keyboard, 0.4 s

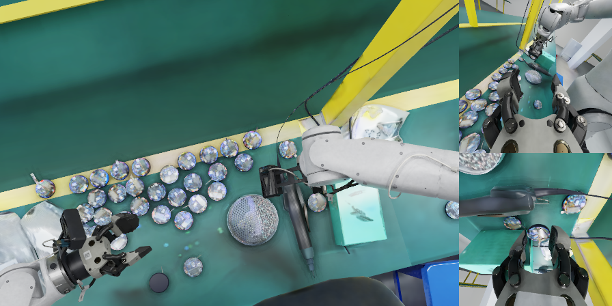R 189 1118 165, 5 100 1, -16 0 99, 45. L -172 957 22, 89 4 46, 43 -41 -80, 59. Camera 1176, 0 98 19, 100 0 0

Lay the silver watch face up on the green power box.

R> a18 r50 s7 i1 e1 j10 x16 L> d36 w19 k7 e2 l3
